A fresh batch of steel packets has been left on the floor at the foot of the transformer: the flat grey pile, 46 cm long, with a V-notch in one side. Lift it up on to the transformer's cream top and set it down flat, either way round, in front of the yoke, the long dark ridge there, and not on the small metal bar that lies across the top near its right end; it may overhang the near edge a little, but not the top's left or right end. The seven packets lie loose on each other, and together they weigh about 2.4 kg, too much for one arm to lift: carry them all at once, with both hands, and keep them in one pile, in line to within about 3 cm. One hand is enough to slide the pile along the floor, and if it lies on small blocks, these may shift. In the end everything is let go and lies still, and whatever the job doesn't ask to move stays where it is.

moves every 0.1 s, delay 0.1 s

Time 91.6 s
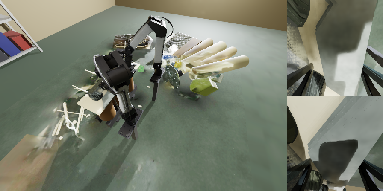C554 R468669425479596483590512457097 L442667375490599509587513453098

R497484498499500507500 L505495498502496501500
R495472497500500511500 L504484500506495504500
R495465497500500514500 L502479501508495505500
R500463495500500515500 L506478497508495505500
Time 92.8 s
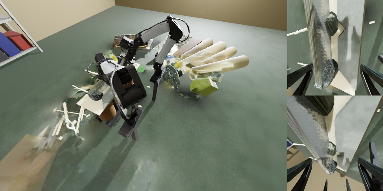C554 R465646423450585485581540456097 L444644378473590535581541458098

R512513497500499495500 L507525489493493495500
R512513497500499495500 L506524489493493495500
R512513497500499495500 L506524490493494495500
R512513497500499495500 L506524489493494495500
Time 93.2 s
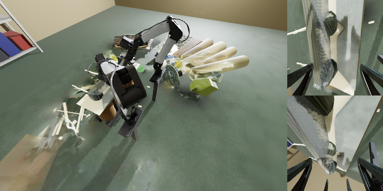C554 R465646423450585485581540456097 L444644378474590535582540459098

R513513497500499495500 L506524490493494495500
R512513497500499495500 L506524490493494495500
R510510497500500497500 L506524489493494495500
R508508497 L506524490493494495500
R508507498 L506524490493494495500
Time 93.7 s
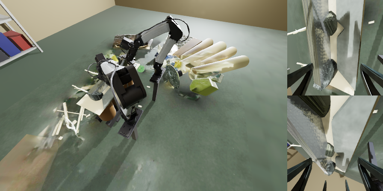C554 R466648423452586484582538457097 L444644378474590535582540459098

R506505498 L506524490493494495500
R506505498 L506524490493494495500
R506505498 L506524490493494495500
R506505498 L504521491494494496500
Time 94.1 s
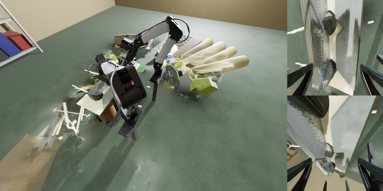C554 R467648423452586485582538456098 L445646377475591534583538459098

R506505498 L502514494496495497500
R505504499 L501507497498497499500
R503502499 L501504498
R502501499 L501504498
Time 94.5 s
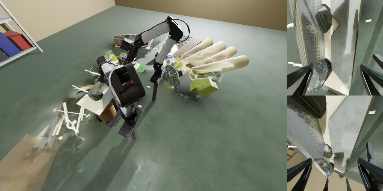C554 R468649423453587485582537457098 L446649375476592530585535460098

L500504498
L501504498
L501504498
L501504498
L501504499
L501504499
L500503499
L500503499
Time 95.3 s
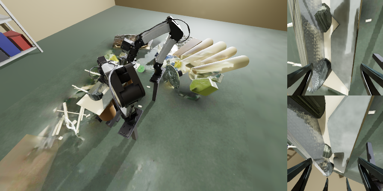C554 R468650422453587484582537457098 L446649375476592529585535461098

L500503499
L500503499
L500503499
L500503499
hold
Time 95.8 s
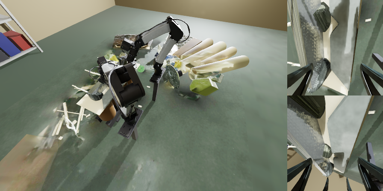C554 R468650422453587484582537457098 L446650375476593529585534461098

done
